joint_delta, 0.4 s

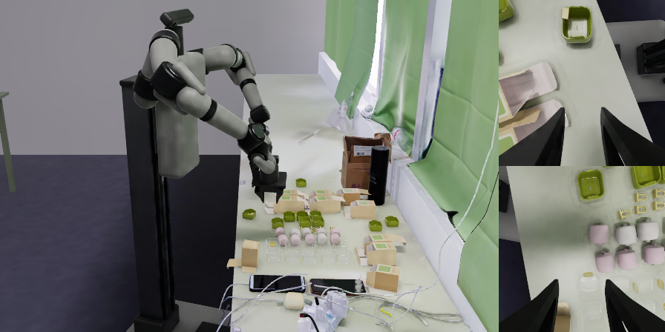R joints -66 56 -89 -101 16 12 -44, 406 -144 155, -6 35 -94, 98 18 0, 40. L joints -13 84 -56 -138 -2 19 -36, 282 133 99, -3 -48 -88, -100 6 0, 30. Torso joints 689. Base. Camera 845 -1667 844, -30 89 -34, 95 32 0

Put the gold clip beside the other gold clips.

R468596489453545478501499 L430414413511455616493501 B500500499
